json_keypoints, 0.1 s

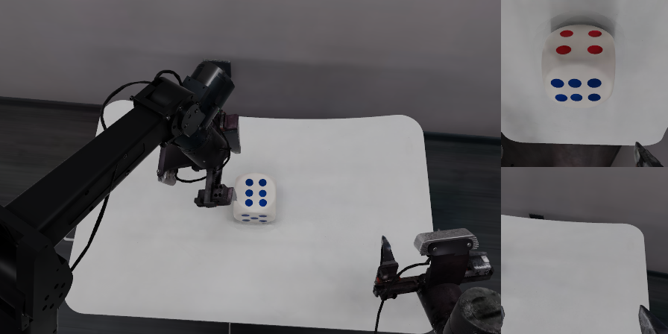R 264 -255 196, 89 16 -43, 18 -98 0, 87. L 370 35 171, -2 -38 -93, 100 0 -3, 86. Camera 80 -4 899, 39 1 -92, 6 -100 1
{"right": {"points": [157.4, -275.2, 247.5, 254.0, -202.6, 195.7, 273.8, -308.2, 196.2]}, "left": {"points": [373.1, 80.3, 282.7, 423.5, 35.2, 170.1, 317.0, 35.0, 172.9]}}

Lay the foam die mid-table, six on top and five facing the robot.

{"done": true}
